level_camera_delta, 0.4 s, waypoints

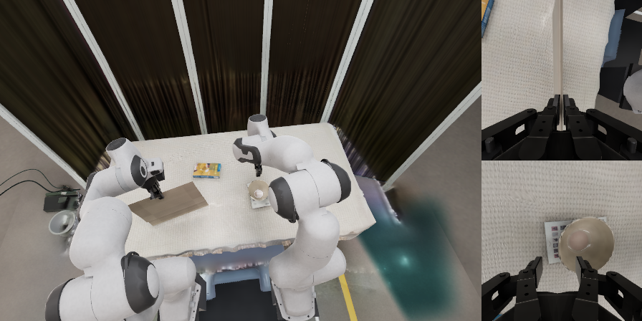R 55 1107 656, 2 98 -17, 11 -17 -98, 42. L -370 991 471, 18 98 -11, 29 -16 -95, 4. Camera 1256, -2 84 54, 100 3 0

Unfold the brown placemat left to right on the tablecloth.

R500500500500500500499 L441500502487447492496
